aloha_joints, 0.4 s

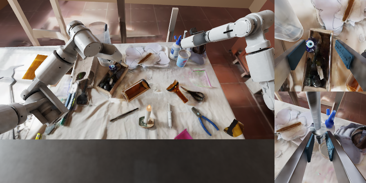R joints -40 70 67 -86 36 80 1, 665 -250 175, 66 27 -70, 39 -92 1, 21. L joints -133 -100 137 -85 -13 94 -33, 591 132 121, 45 -21 -87, -35 -94 5, 58. Torso joints 170. Base. Head 0 58. Camera 61 2 645, 53 0 -85, 0 -100 -1
[-2.326, -1.750, 2.393, -1.478, -0.229, 1.636, -0.583, 0.61, -0.705, 1.218, 1.175, -1.501, 0.634, 1.388, 0.016, 0.22, 0.170, 0.000, 0.000, 0.000, 0.000, 1.010]

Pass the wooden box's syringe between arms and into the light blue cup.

[-2.489, -1.794, 2.398, -1.160, -0.371, 1.676, -0.614, 0.64, -0.729, 1.213, 1.188, -1.498, 0.535, 1.373, 0.115, 0.11, 0.170, 0.000, 0.000, -0.001, 0.000, 1.010]
